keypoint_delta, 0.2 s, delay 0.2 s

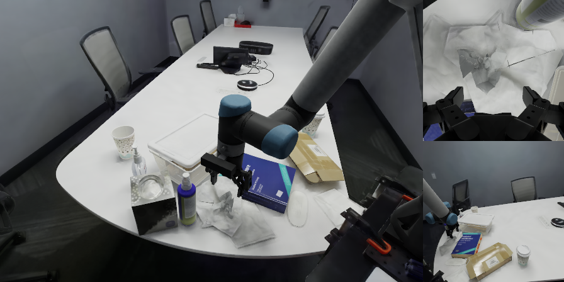R 64 544 504, 0 100 0, -84 0 54, 84. Camera 619, 2 59 81, 100 -3 0

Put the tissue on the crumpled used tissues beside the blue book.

R501417499504500497496501501
